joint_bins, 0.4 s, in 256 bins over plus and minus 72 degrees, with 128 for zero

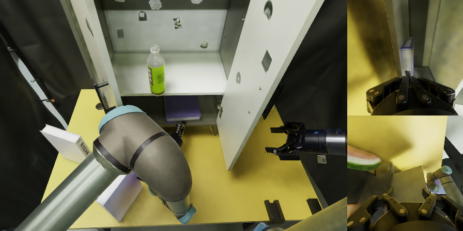R joints 39 -84 129 -108 -40 -124, 469 -344 301, 40 72 -57, -87 49 0, 88. L joints 42 -20 103 -250 -65 85, 653 -57 154, 91 -37 -20, 19 -7 98, 0. Camera 85 9 932, 62 -2 -78, -3 -100 1

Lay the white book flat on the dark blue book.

128 128 128 128 128 128 255 118 99 164 151 129 97 118
